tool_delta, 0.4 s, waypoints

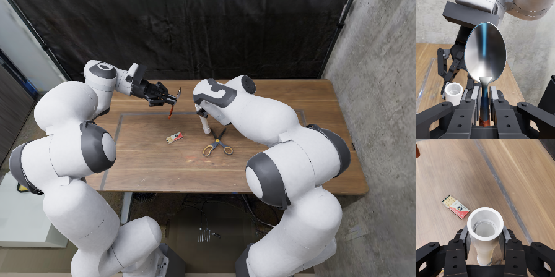R -47 858 694, -53 79 32, 40 -11 91, 32. L -165 752 656, 91 37 -16, -14 -9 -99, 11. Camera 1106, -2 85 53, 100 2 0

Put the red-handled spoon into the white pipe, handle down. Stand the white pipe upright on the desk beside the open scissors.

R501492524506511509468 L527468498499522507489
